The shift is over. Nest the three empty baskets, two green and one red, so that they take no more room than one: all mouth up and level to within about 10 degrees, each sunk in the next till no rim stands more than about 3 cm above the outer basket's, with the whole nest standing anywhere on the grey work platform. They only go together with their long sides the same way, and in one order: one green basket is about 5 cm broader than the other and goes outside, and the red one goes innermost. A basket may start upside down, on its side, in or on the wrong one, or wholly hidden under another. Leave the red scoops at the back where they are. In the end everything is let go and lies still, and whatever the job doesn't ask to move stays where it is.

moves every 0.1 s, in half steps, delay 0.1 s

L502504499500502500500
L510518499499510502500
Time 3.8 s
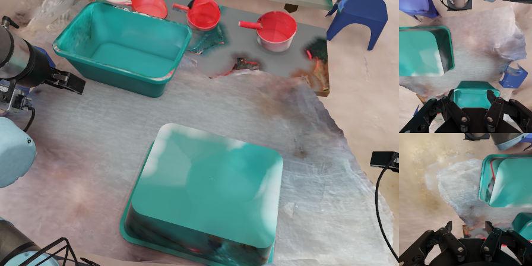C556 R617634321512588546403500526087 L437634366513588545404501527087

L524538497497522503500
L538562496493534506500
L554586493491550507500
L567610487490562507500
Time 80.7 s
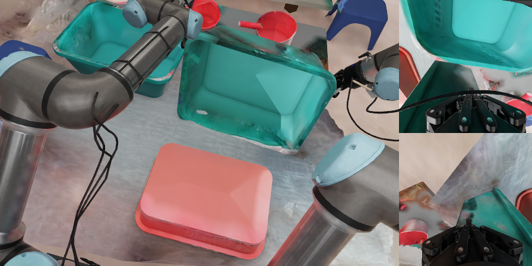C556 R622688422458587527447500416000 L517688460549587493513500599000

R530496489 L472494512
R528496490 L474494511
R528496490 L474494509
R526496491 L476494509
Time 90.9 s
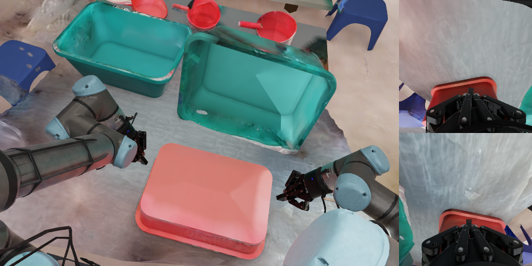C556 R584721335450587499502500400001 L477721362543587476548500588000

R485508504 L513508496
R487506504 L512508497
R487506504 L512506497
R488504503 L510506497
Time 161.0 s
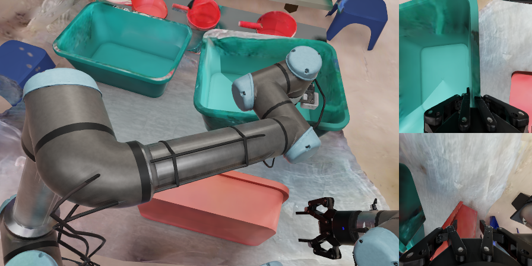C556 R584692305457586526503530405062 L572686383505598518485518403007

L486502487493516506493
L492500492497508503492
L495496497
L498496499
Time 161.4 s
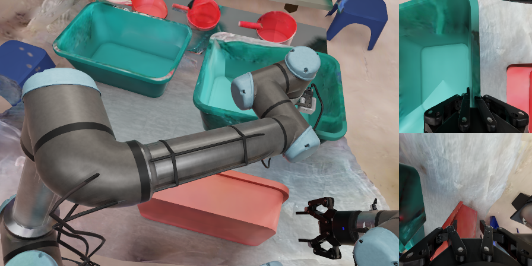C556 R584692305457586526503530405062 L570687381503599514476515404007

L498494499
L498494501
L498496501
hold
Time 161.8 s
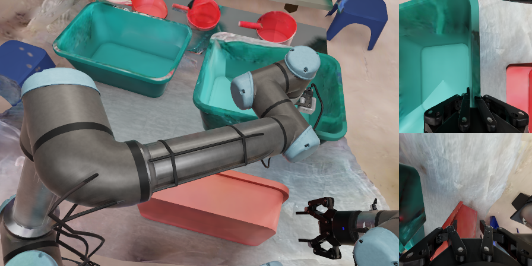C556 R584692305457586526503530405062 L570687380503599514476514404007

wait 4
L502512499502502499492
L502524499504502499492
L504534499506504498492
L503542497508504498492
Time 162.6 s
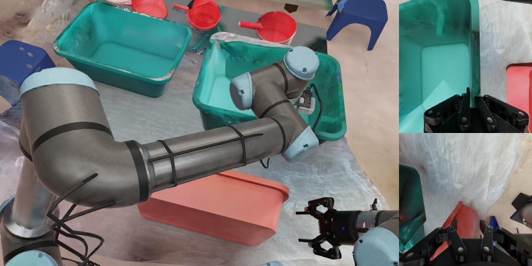C556 R584692305457586526503530405062 L570688381503599515476515404007

L503544497507504496492
L503546497507504496492
L503546497505504496493
L501548498
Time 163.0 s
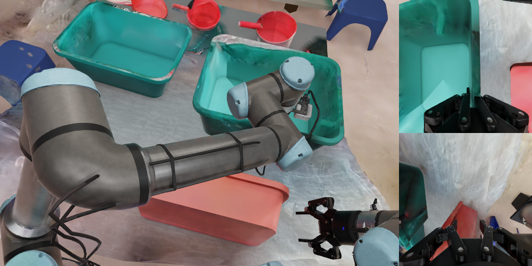C556 R584692305457586526503530405062 L570693380505598517475518405007

L502548499
L502550499
L502552499
L502552499
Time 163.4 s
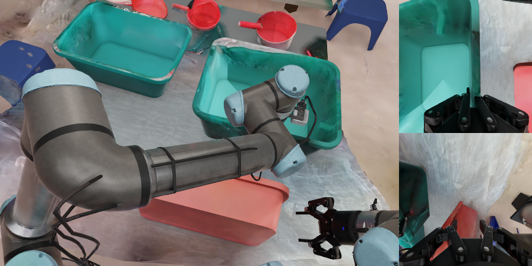C556 R584692305457586526503530405062 L570698380506598519474520405007

L502546499
L499540498
L499534498
L499532498
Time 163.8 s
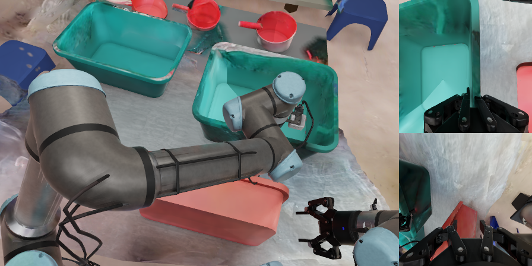C556 R584692305457586526503530405062 L570703380506598519474520405007

L502524499501500502540
L502518499501500502540
L502512499501500502540
L502508499501500502540
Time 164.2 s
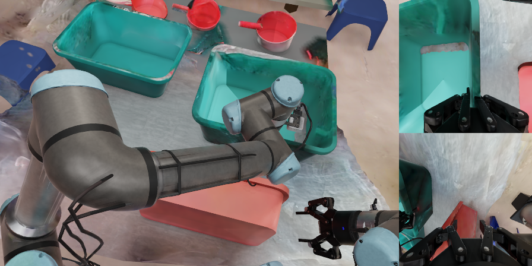C556 R584692305457586526503530405062 L570705380506598519474520405011

L499508498501500502540
L499508498500500500529
L499506498500500500514
L499504498500500500512
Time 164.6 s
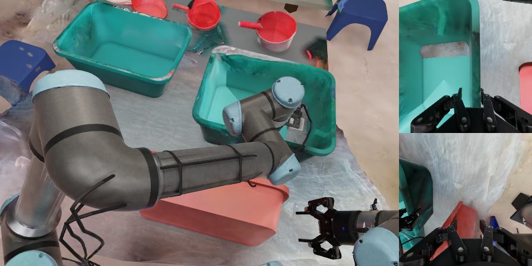C556 R584692305457586526503530405062 L570706380506598519474520406049

L499502498500500500509
hold
hold
hold
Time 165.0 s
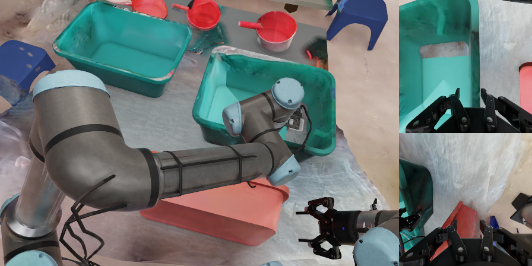C556 R584692305457586526503530405062 L570707380506598519474520406060

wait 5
L499486498
L499474496
L498464494
L498456492
L498452492
L498450492
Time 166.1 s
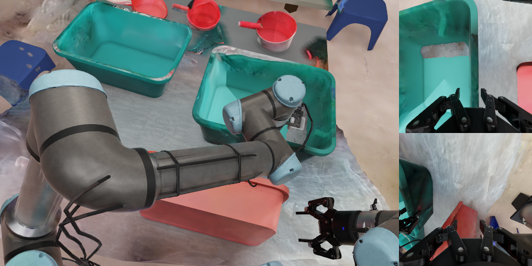C556 R584692305457586526503530405062 L570703379505598519474520406060

L499448490
L499448490
L499448490
L499450490
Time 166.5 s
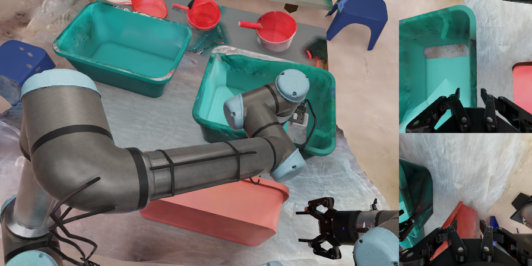C556 R584692305457586526503530405062 L570697378506598519474520406060

L498462492
L499474496
L499484498
L499490498
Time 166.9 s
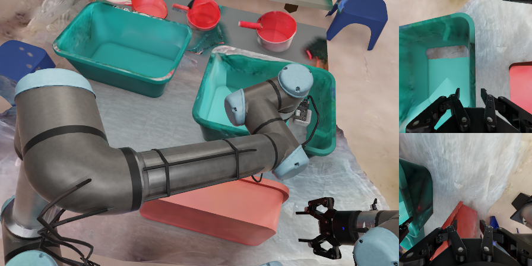C556 R584692305457586526503530405062 L569692377506598519474520406060

L502494499
L502496499
hold
hold
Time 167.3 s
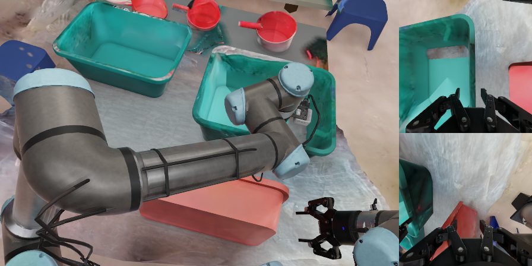C556 R584692305457586526503530405062 L569692377506598519474520406060

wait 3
L497502503
L491502511499494498500
L481502522497484497500
L467500538496472495500
L453500555496460493500
L439500571495448491500
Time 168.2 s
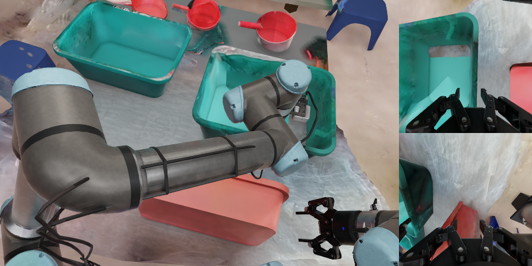C556 R584692305457586526503530405062 L568691380506598519479520404060

L422500586495436489500
L407500599494426487500
L393498609494416485500
L379498617493406483500
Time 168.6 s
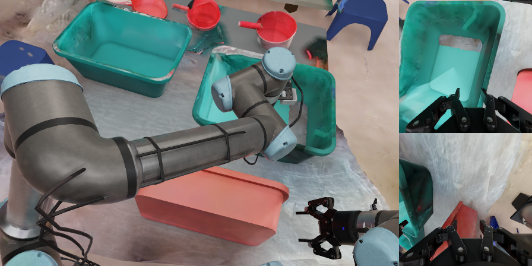C556 R584692305457586526503530405062 L560691389505598518504518402060

L367498625493398481500
L353498628492390479500
L339498630494384477500
L327498630494380477500
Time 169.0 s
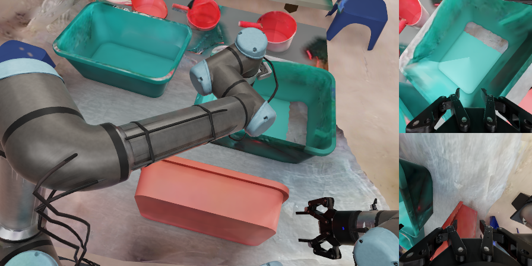C556 R584692305457586526503530405062 L542691406505598518550513414060

L315496627494376477500
L306496623493372475500
L299496619493370475500
L294496610493368475500
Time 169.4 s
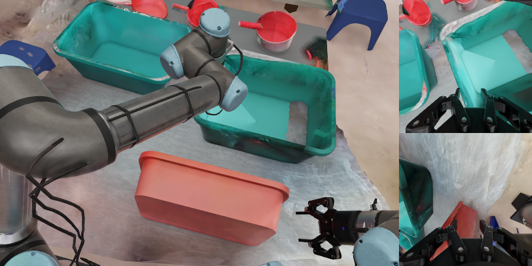C556 R584692305457586526503530405062 L523690419506598518583505445060

L290496603493368475500
L287496593493368475500
L285496585493370475500
L286496575493374475500
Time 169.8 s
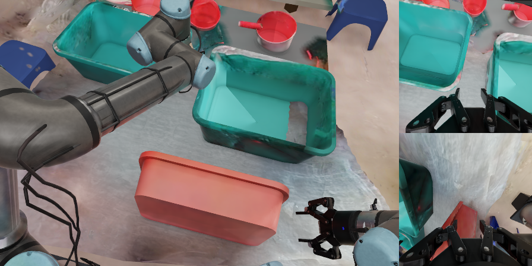C556 R584692305457586526503530405062 L499690432506598519600495497060

L290496565495378474500
L297496555495382476500
L305496546495388476500
L315496537496394478500
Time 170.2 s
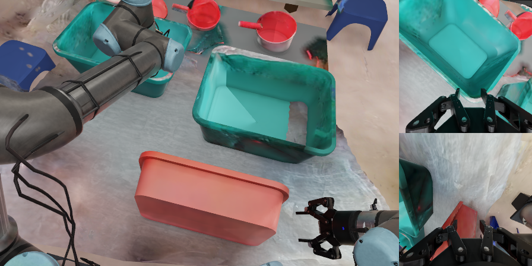C556 R584692305457586526503530405062 L474689441506598519587485546060

L328498530497402480500
L340498522497410480500
L357498515497418482500
L374498510498430484500
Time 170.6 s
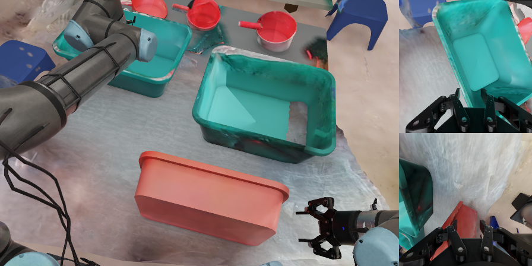C556 R584692305457586526503530405062 L453688445506598521559480578060

L394498507499440488500
L416500505497454490500
L438500503498466492500
L461500501499478496500
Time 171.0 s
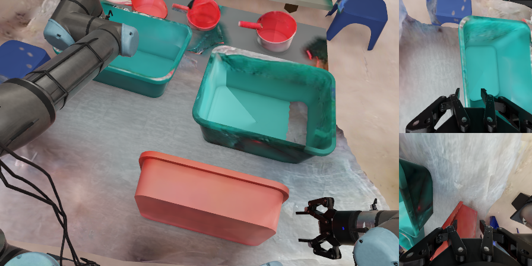C556 R584692305457586526503530405062 L440688446506597522536478591060

L477500500499488498500
L487500499499494498500
L494500500
L496502499
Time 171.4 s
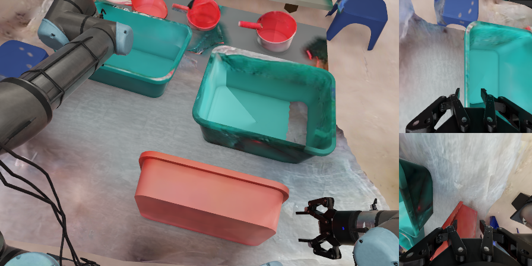C556 R584692305457586526503530405062 L436688446506597522529478593060

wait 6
L501510502
L501520504
L504530507
L504540507
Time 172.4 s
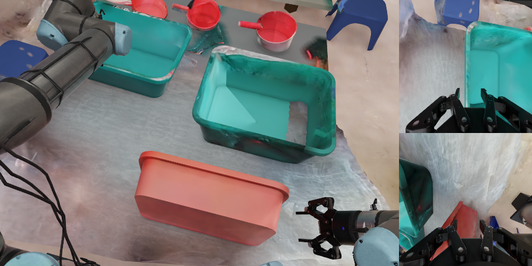C556 R584692305457586526503530405062 L436689446507597522529477593060

L505544509
L505546509
L505546509
L505546509
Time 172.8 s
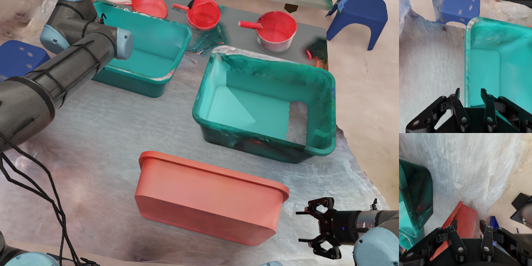C556 R584692305457586526503530405062 L436693447507597522529477593060

L505546509
L505546509
L505546509
L505544509
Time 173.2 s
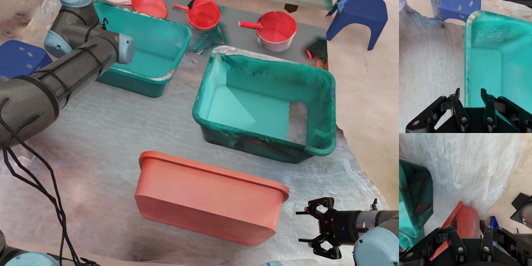C556 R584692305457586526503530405062 L437698448507597522529477593060

L504536507
L504534507
L504532507
L504530507
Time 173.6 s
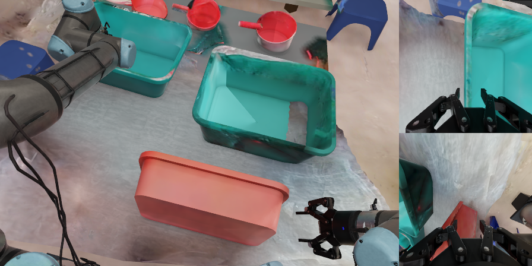C556 R584692305457586526503530405062 L437703449507597522529477593060

L504530505
L504528505
L502526506
L501520504500500500460
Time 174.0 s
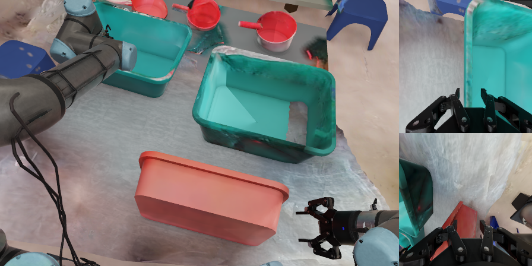C556 R584692305457586526503530405062 L437706450507597522529477593060

L501514502500500500460
L501508502498500501460
L500506500
L502504499498500501460
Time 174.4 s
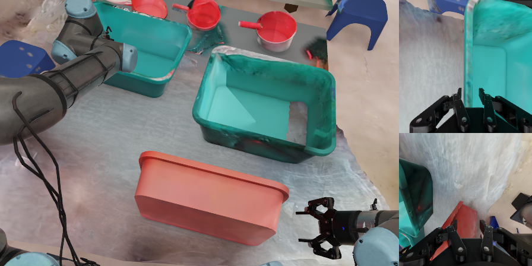C556 R584692305457586526503530405062 L437708450507597522529477593034

L502502501500500500465
L502500501500500500480
L501500502500500500480
L501500502500500500485
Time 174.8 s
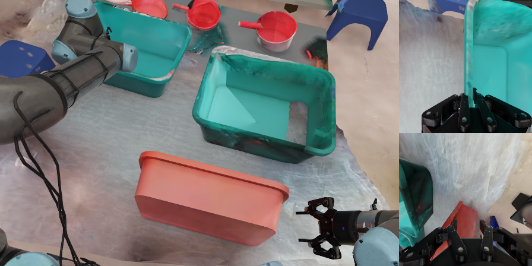C556 R584692305457586526503530405062 L437708451507597521529478593011

L500500500500500500493
L499502498500500500493
L499500498500500500493
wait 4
L499490498
L499478498
L499468498
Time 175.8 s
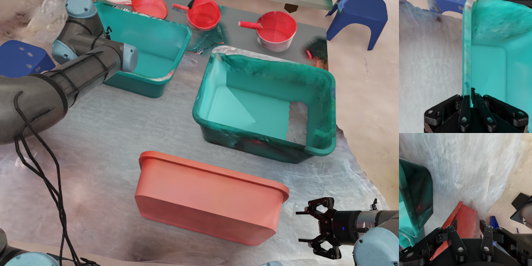C556 R584692305457586526503530405062 L437708451507597521529478593007

L500458500
L501460504
L501466504
L501474504
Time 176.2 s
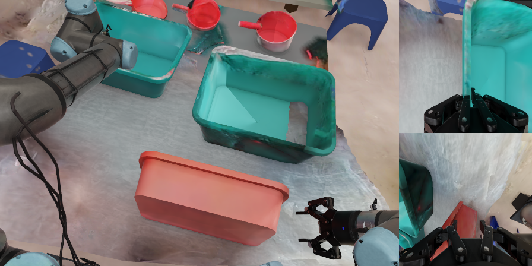C556 R584692305457586526503530405062 L437705450506598520529479593007

L501482504
L501486504
L501486504
L501488504
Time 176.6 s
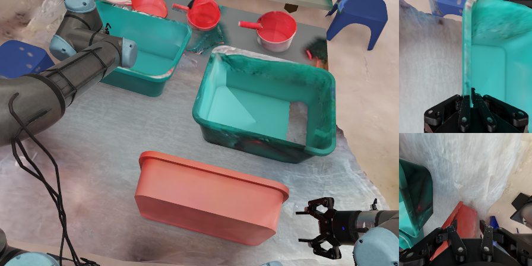C556 R584692305457586526503530405062 L437704450506598520529479593007

L501490504
L501494502
hold
hold
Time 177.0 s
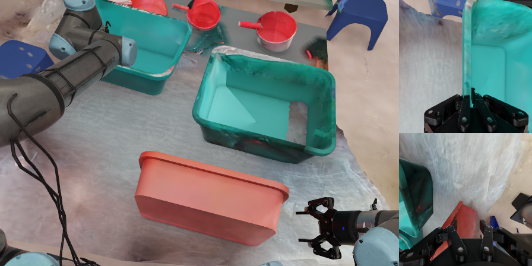C556 R584692305457586526503530405062 L437702451507597521529478593007

hold
L500504500
L500504500
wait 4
L518480497
L561418489
L618332469500498500493
L668244440502496499493
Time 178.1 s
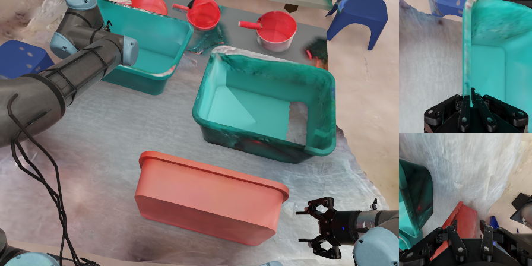C556 R584692305457586526503530405062 L440700450506598521529478593007

L644272443
L607328451
L607310430
L608300411
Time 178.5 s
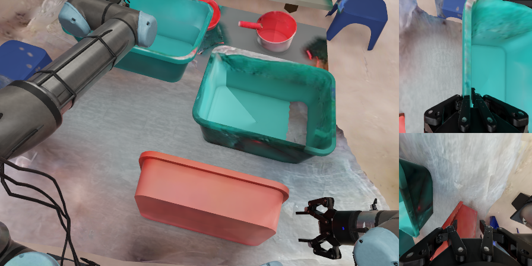C556 R584692305457586526503530405062 L458673444506597521527478594007

L589330423
L575350425502498499493
L546400448
L526436466
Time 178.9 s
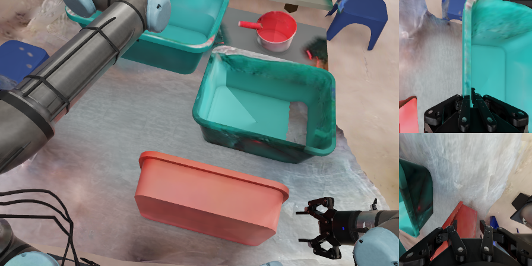C556 R584692305457586526503530405062 L468655436506597522527478594007

L514462482
L506478490
L501486496
L499492498
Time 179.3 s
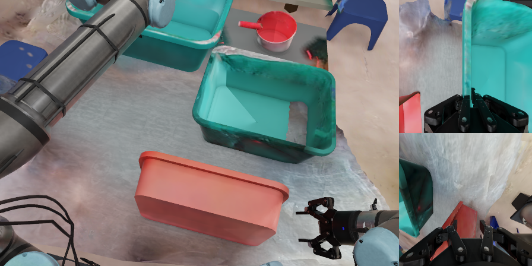C556 R584692305457586526503530405062 L471649433506597522526477594007

L498496501
hold
hold
hold
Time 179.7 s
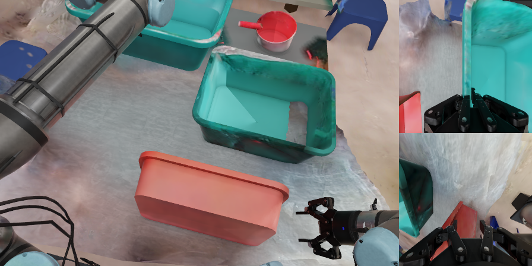C556 R584692305457586526503530405062 L471648432506597522526477594007

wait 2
L523504500
L589508492
L685512477498498501493
L791518449
L756516451
L696512458
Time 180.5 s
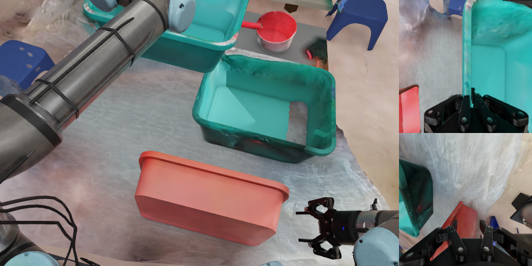C556 R584692305457586526503530405062 L489649431506597522526477594007

L742516428
L806522385499498502493
L769520393
L708516413
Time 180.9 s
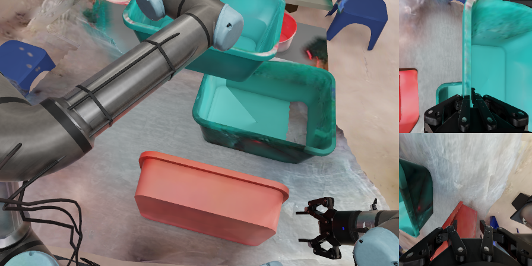C556 R584692305457586526503530405062 L518651423506597522525477594007

L732520379
L756524347502498499493
L717522364
L717522350
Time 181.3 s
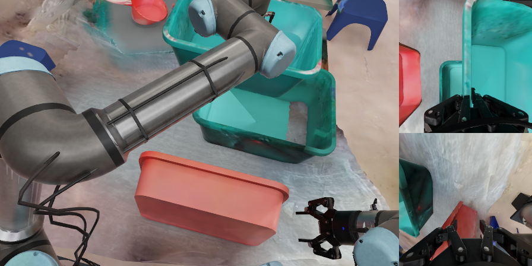C556 R584692305457586526503530405062 L552653407506597522525477594007

L670518373
L621514406
L576510437
L540508466
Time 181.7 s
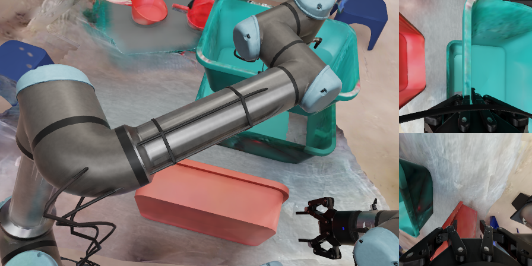C556 R584692305457586526503530405062 L570655393506597523525477594007

L520506482
L510504491
L505504495
L503502497
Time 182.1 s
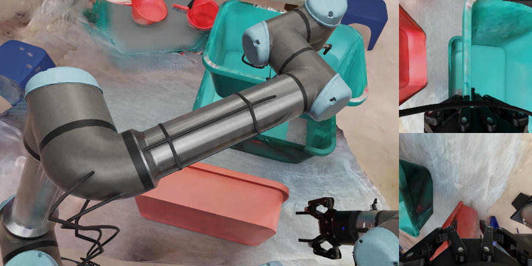C556 R584692305457586526503530405062 L573655391506597523524477594007

hold
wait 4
L498512501
L499524502
L499536502
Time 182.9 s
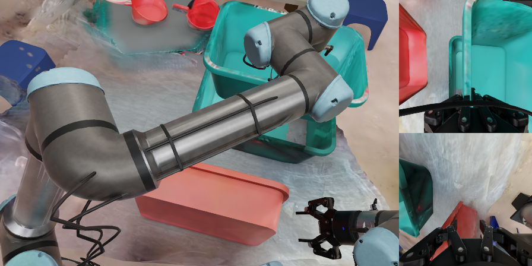C556 R584692305457586526503530405062 L573656391506597523524477594007

L499542502
L498544501
L498544501
L498544501
